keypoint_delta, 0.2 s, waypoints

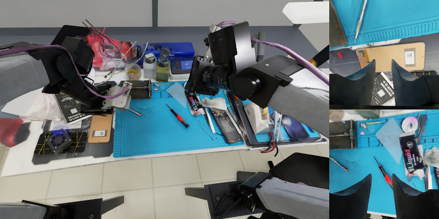R 114 381 293, -23 72 65, 97 25 6, 34. L -173 451 230, 42 91 5, -10 10 -99, 27. Camera 543, 5 88 47, 100 -6 0

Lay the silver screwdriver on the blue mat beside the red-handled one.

R583466449518533473529512484 L604511563413516480442526463
